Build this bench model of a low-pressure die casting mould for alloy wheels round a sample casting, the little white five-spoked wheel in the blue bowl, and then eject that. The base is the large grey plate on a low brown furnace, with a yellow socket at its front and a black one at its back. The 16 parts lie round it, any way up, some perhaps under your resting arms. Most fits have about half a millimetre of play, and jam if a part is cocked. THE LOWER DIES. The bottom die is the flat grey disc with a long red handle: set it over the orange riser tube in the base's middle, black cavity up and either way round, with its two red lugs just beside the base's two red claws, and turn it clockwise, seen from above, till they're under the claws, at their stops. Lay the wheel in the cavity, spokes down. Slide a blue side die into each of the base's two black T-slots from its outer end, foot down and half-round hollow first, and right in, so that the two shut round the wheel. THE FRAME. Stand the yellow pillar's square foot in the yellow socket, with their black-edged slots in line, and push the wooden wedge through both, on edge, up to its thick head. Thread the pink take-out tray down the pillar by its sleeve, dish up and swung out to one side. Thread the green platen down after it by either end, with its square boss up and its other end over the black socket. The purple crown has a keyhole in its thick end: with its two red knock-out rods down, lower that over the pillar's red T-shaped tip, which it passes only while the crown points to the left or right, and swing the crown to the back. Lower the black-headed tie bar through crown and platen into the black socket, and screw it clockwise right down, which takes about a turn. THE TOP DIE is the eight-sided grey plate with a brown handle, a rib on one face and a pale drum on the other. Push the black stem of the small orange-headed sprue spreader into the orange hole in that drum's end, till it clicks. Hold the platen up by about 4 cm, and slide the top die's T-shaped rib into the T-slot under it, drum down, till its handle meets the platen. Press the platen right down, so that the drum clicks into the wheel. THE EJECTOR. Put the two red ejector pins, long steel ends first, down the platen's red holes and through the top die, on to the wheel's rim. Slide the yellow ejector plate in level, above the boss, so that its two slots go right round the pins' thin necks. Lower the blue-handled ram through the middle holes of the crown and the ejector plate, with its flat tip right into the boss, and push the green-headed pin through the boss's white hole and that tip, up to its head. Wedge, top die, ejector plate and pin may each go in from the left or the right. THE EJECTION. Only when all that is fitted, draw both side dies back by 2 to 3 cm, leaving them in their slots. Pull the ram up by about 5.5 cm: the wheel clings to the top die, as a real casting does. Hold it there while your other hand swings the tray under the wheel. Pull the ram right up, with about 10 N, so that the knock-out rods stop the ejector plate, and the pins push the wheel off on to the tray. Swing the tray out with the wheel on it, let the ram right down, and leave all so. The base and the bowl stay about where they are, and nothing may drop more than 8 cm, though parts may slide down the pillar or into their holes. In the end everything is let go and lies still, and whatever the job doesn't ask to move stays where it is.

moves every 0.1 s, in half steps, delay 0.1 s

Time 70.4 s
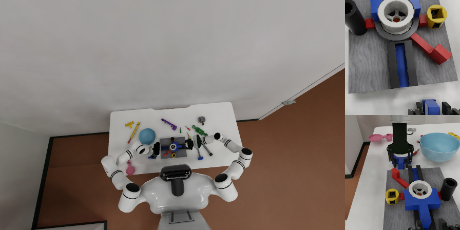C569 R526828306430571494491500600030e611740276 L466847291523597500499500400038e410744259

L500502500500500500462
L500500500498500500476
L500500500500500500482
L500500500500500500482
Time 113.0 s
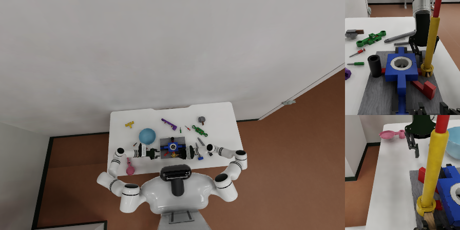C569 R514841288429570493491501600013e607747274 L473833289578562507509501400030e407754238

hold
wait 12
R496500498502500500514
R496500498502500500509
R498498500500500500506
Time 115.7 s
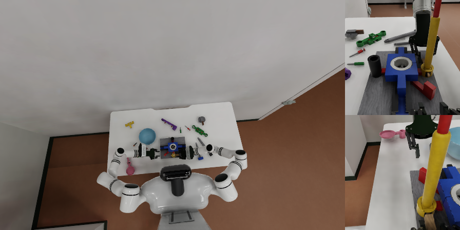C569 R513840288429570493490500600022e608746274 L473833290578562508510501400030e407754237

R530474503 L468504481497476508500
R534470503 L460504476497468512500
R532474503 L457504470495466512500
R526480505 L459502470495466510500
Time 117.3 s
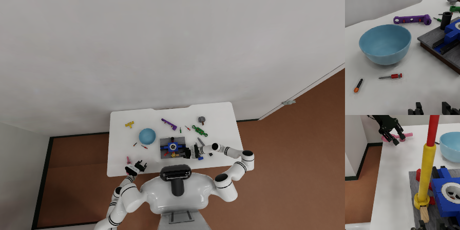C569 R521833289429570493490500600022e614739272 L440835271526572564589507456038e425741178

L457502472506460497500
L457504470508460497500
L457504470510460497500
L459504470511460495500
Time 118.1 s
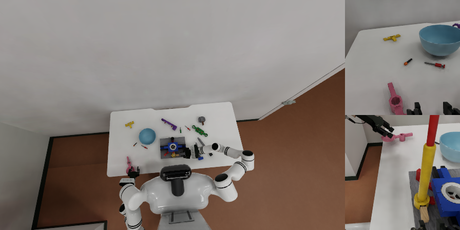C569 R521833289429570493490500600022e614739272 L423836261490560580599506508042e460747174

L476502482510478497500
L481502486508482497500
L481502488508484497500e504502502
L481502486506486497500e496500498
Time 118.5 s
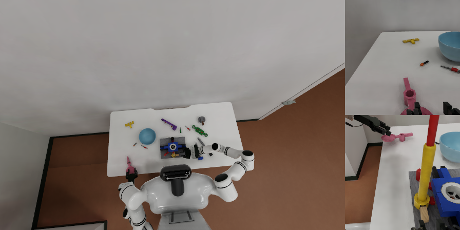C569 R521833289429570493490500600022e614739272 L417836258479554582597504523042e466750177

L489504489504490496500
L491500493504492498500
L488498495506490499500
L487500493506490499500
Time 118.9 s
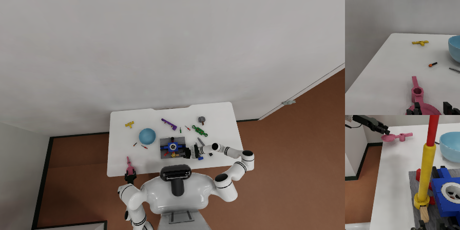C569 R521833289429570493490500600022e614739272 L415836256474552582596501529042e466751178

L488500495506490499500e488498495
L494500497e485494490
L504504498
hold
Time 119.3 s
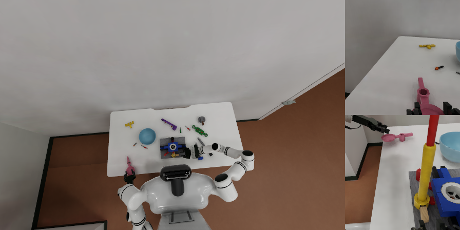C569 R521833289429570493490500600022e614739272 L414836255471549582594500534042e466751178

hold
hold
L494508518
L489518533500502500500
L485526547
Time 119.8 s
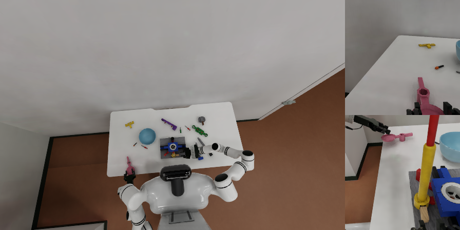C569 R521833289429570493490500600022e614739272 L413838258471550582594500533042e464753179

L483530549500502500500
L491520533e471518513
L491516527
L493520525
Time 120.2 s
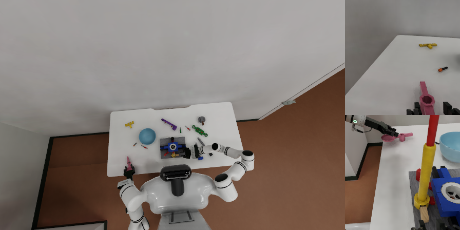C569 R521833289429570493490500600022e614739272 L410843266472550582595500532042e459757182

L493514525
L492512519
L492512515
L495510514e479506506
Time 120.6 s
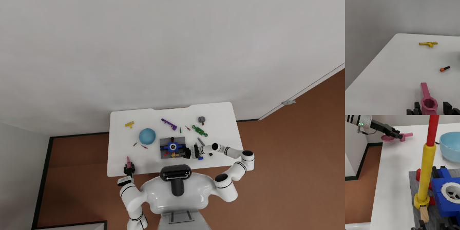C569 R521833289429570493490500600022e614739272 L409845270472550582595500532042e456760184

L495506510e482502502
L499508508
L497508510
L495508512
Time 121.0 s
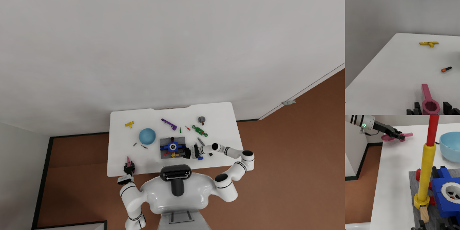C569 R521833289429570493490500600022e614739272 L408846272472550582595500532042e454761186

L495508510
L497504506
hold
hold
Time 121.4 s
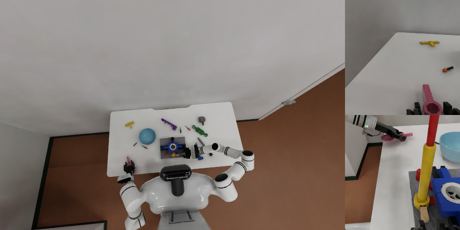C569 R521833289429570493490500600022e614739272 L408847274472550582595500532042e453762187

hold
L500500500500500500460
L500500500500502500460
L500500500500502500471
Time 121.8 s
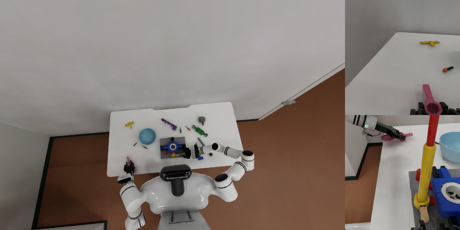C569 R521833289429570493490500600022e614739272 L408847274472550582595500532029e453762187

L500500500500500500472
L500500500500500500472
L500500500500500500472
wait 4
R510490505499502506500 L500480498
R517478510501502514500 L500460498
R535466513498504522500 L506444503498504500490
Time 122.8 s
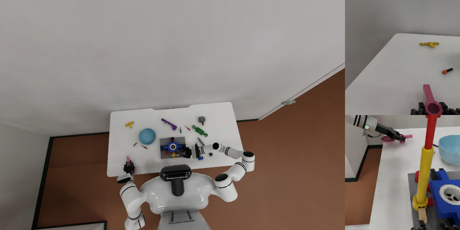C569 R522830291426567494490498600022e616741268 L408843274473550582595500532028e452759184

R545456514497506528500 L511438507496510500490
R547452517495508532500 L525442514494520501490
R545448516495506534500 L534450519490528503490
R540448520497504534500 L546448525488534503490
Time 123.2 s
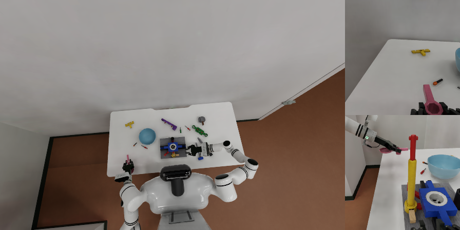C569 R533820295413549496494497600022e618745260 L412832277483554583598501520028e444749176

R536450518499504532500 L552444527488538503490
R525462512500504524500 L556444528490538503490
R513474509498502516500 L554448523492536503490e402442513
R506484505499500510500 L539466516496524502490
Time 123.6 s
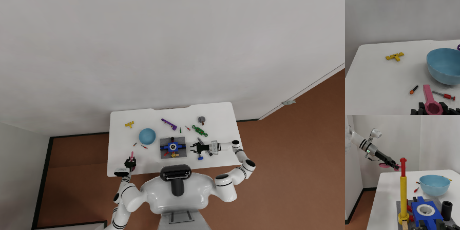C569 R539813298406535498497497600022e615748260 L421823281500559580600502498028e428739174

R500492504 L541470514496524502490
R496498500 L555466513494528499490
R496498500 L551468515496526500490
L551472513496526500490
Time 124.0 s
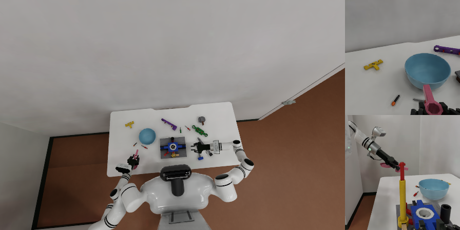C569 R539812298405532498497497600022e614749261 L432815284516562577598502478028e412730180

L559472512496528500490
L555472511498526500490
L555472509498526500490
L562468508498528500490
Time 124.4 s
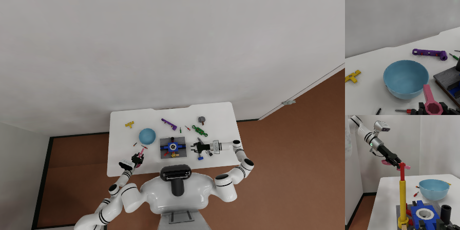C569 R539812298405532498497497600022e614749261 L441810286528564572593501463028e403724188

L556470507500526498490
L554470507500526498490
L560466506500528498490
L556466505500526498490
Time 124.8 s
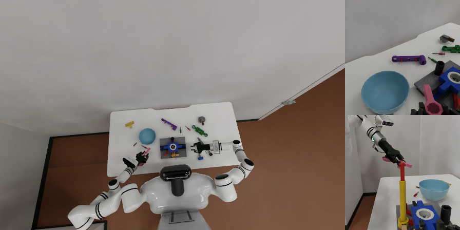C569 R539812298405532498497497600022e614749261 L455803288544564564583499444028e394717200

L554468503500526498490
L560464502502530496490
L556466503502526496490
L556470501502524496490
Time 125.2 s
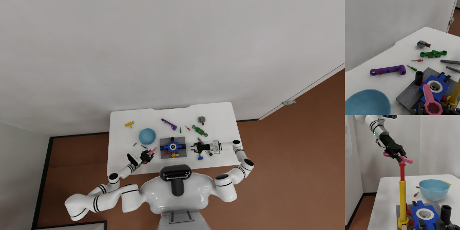C569 R539812298405532498497497600022e614749261 L466797288556562555571498430028e390712213

L564470500502528496490
L562470500502526496490
L564474502504526496490e497504552
L570476499505526494490e501512554
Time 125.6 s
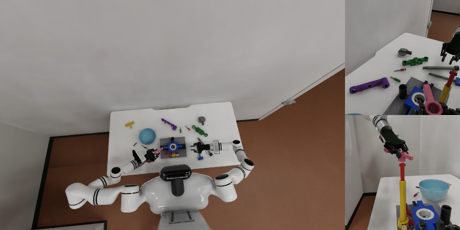C569 R539812298405532498497497600022e614749261 L478791288567560545558496419028e389710225

L570476499509528495490e502514557
L570476499507526495490
L568476501505524494490
L560478500505522494490e509520547
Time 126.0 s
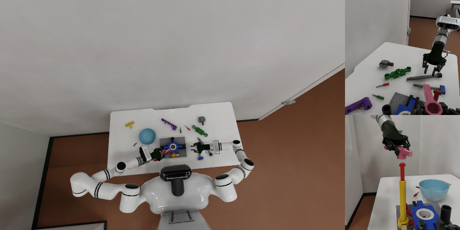C569 R539812298405532498497497600022e614749261 L492786288576555534542498409028e389712236

L542486500505516494490e507520529
L534488501506514497490
L532490501500510496490
L528492499502510496490
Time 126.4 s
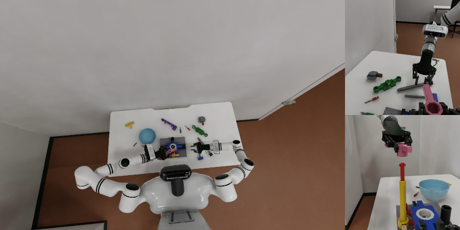C569 R539812298405532498497497600022e614749261 L500783288581552527532499405028e391714243

L522494498502508498490
L518494500502506498490
L516496502502504498490e503512508
L512498501
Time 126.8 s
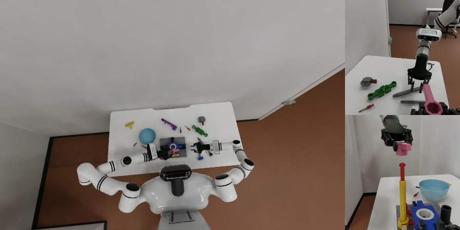C569 R539812298405532498497497600022e614749261 L504783288583551524528500404028e392715247

L510502501502504498490
L510508501
L508510501500502498490
L506506501
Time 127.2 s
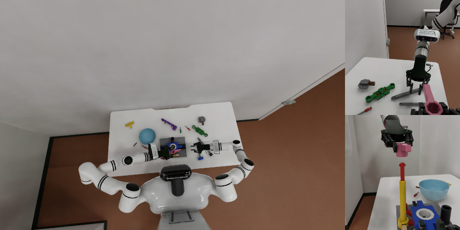C569 R539812298405532498497497600022e614749261 L505783288583550523526500404028e393717248

hold
hold
hold
L500508502
L500516502502502502490
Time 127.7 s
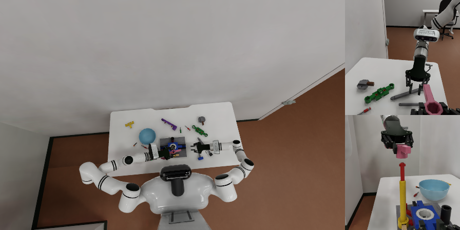C569 R539812298405532498497497600022e614749261 L506784288584550523526501403028e393719248

L500520500
L502518500
L500510500
L500510498
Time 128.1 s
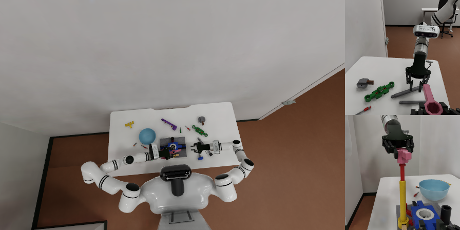C569 R539812298405532498497497600022e614749261 L506787288583550522525501403028e394721248

L500514498
L500512500
L498512500
L498514498
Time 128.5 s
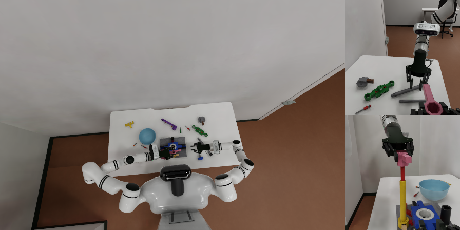C569 R539812298405532498497497600022e614749261 L506790288583550522525501403028e394723248

L500510500
hold
hold
hold
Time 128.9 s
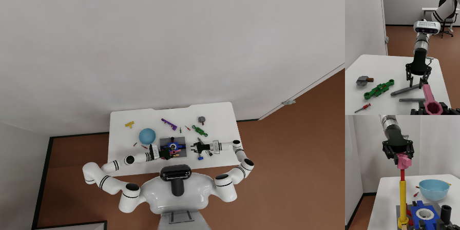C569 R539812298405532498497497600022e614749261 L506791288583550522525501403028e394725247

hold
L500520500
L500540500
L500544500
L500538500
L500528500
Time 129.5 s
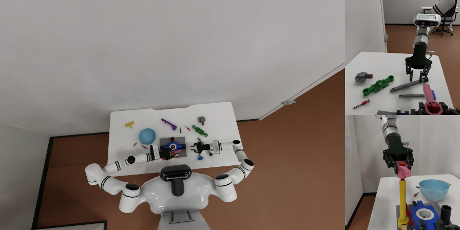C569 R539812298405532498497497600022e614749261 L506799288583550522525502403028e395732246

L500524500
L500532500
L500544502
L500552500e522560464
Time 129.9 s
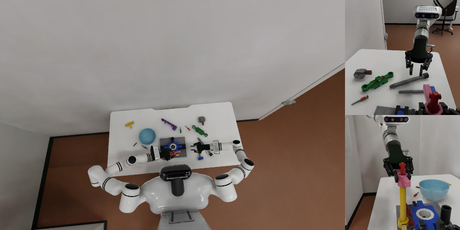C569 R539812298405532498497497600022e614749261 L506806288583550522525502403028e398739242

L500556500e526564460
L500558502
L500558502
L500556502
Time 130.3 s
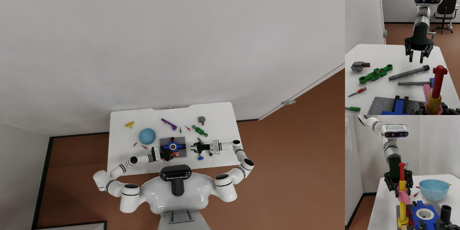C569 R539812298405532498497497600022e614749261 L506817288584550522524502403028e403749237

L500550502
L500536502
L500528502e524526484
L500524502e522524484
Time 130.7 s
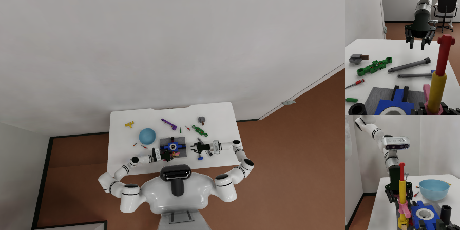C569 R539812298405532498497497600022e614749261 L506826288583551522524502403028e408756234

L500522502
L500516500
L500514500
L500508502
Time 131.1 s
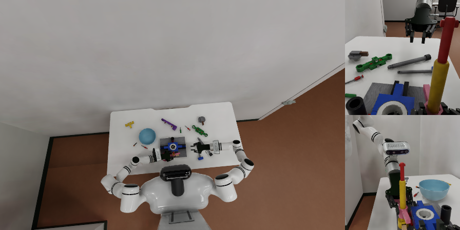C569 R539812298405532498497497600022e614749261 L506829288583551522525502403028e410759233

L500508502
L500510502
L500512502
L500508502
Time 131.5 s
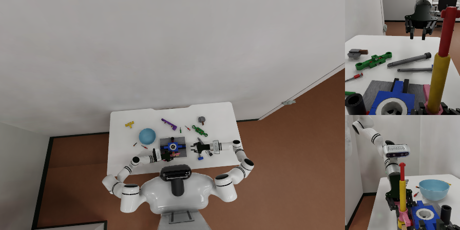C569 R539812298405532498497497600022e614749261 L506832288583551522525502403028e412760232

hold
hold
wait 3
L500500500500500498514
L500500500500500498510
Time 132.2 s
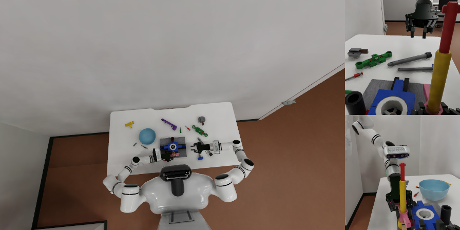C569 R539812298405532498497497600022e614749261 L506832288584550522525501403028e413761232

L500500500498498500509
hold
hold
hold
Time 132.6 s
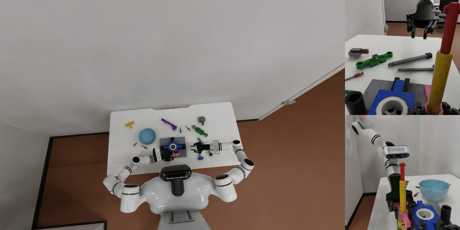C569 R539812298405532498497497600022e614749261 L506832288584550523526501403037e413761232

hold
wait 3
R502502504494504495500 L486492497
R501504506491508491500 L477486494
R509510511485514485500 L467478493
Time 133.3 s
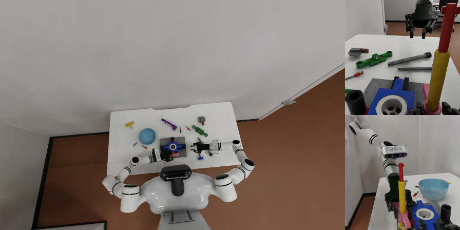C569 R538812299406534500500500600022e616747260 L503831287583550522526501403037e411759231

R513514513480518480500 L463474492
R515514515480522478500 L467478493
R515514515480522476500 L475482493
R517514514480522476500 L488488497
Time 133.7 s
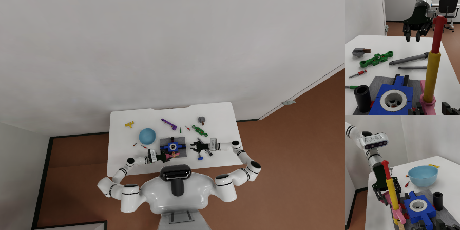C569 R539814302412547507516516597022e622740257 L497827285583550522526500403037e407756228

R517514516482522478500 L498494502
R515514515482524478504 L502496502
R512512517484524478500 L502496502
R512510519486526481500 L502496502
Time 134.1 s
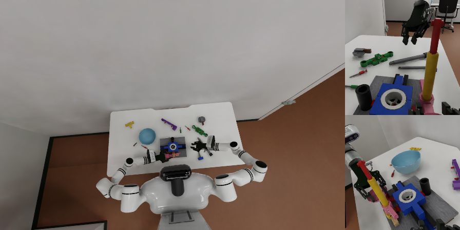C569 R541817304422561513536527589025e625731258 L496827285583550522526500403037e406755228

R514512519486526481500
R512510519486526481500
R512508521488526481500
R510506523490526481500
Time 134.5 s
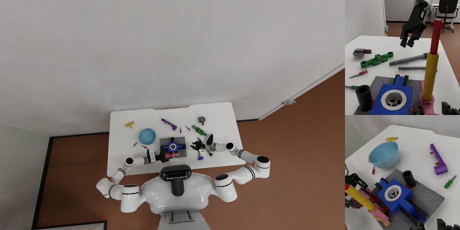C569 R542819306432571519555532577025e625722264 L496826286584550522526500403037e406755228

R510504525492528483500
R507502529494528483505
R505504527492530483505
R501500528493530485500
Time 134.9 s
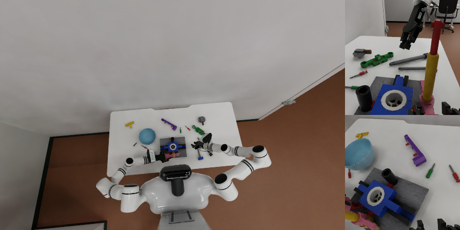C569 R545823310449582526577530556030e617711278 L496826286584550522526501403037e406755228

R499500526495530487500
R498504520493530487500
R498506518493532487500
R498506518495532487500
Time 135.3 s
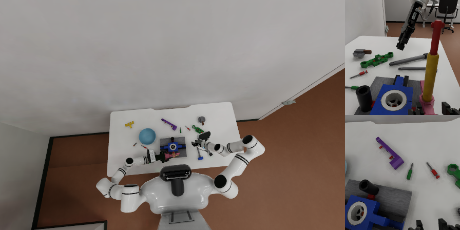C569 R547824314465588532591524534030e604706290 L496826286584550522526501403037e406755228

R501508514495532487500
R501510512497532488505
R501510512497532488505
R501510510497532490500e423502529
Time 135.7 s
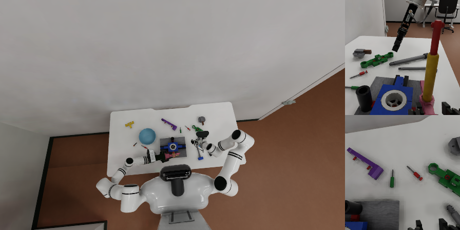C569 R548826317482592536598516509034e591706297 L496826286584550522526501403037e406755228

R500508516499534490500e423504523
R500508516501532488500
R501510514503534488500
R503510512503534488500
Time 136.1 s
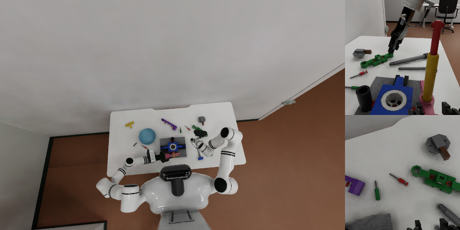C569 R549827320496592539599510486034e579707301 L496826286584550522526501403037e406755228

R503510512503534488500
R503510512505532488500
R501510510507530491500
R499508506505520494500
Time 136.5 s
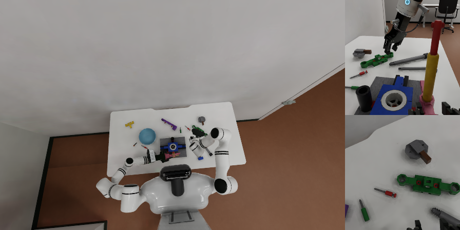C569 R550829323514590540592503462034e567711302 L496826286584550522526501403037e406755228

R501506506505518494505
R505506511507524493505
R499506506505518494500
R498504502502514496500
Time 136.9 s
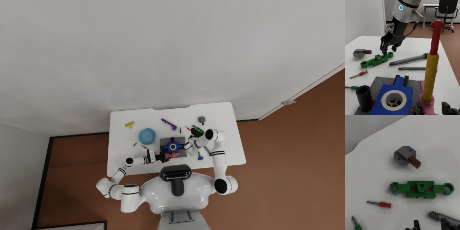C569 R551831324525588541585501447039e560715301 L496826286584550522526501403037e406755228

R502504504505514494500
R500502504502508496500
hold
hold
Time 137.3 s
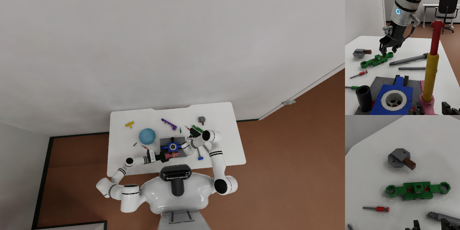C569 R551831325529587540582499442039e557717301 L496826286584550522526501403037e406755228

hold
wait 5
R511508515
R521516528
R534522542
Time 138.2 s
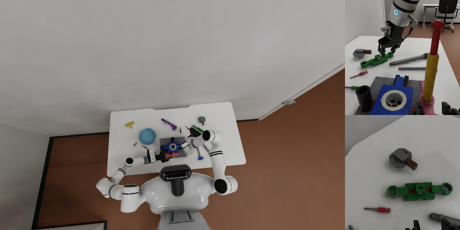C569 R553833328529587540582499442039e558718301 L496826286584550522526501403037e406755228

R536526548
R538526548
R534524542
R524516526
